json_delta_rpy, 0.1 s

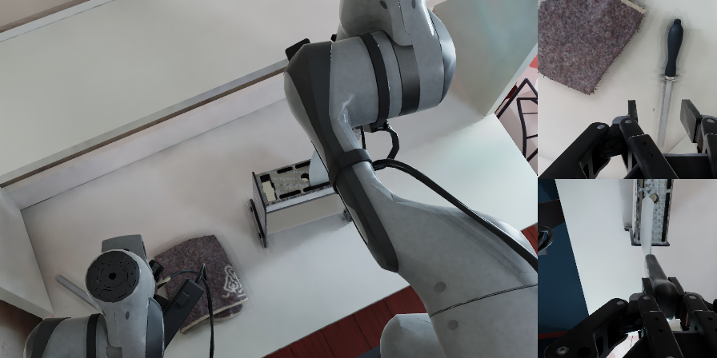R 389 -264 471, 0 -7 -100, 99 -13 1, 19. L 340 190 200, 13 6 -99, -52 85 -1, 43. Camera 53 59 1256, 35 -17 -92, -44 -90 0

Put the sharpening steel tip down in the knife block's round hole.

{"right": {"grip": 0.00}, "left": {"position": {"x": 0.3, "y": 2.6, "z": 0.2}, "rotation": {"roll": -0.2, "pitch": 0.2, "yaw": 0.5}}}
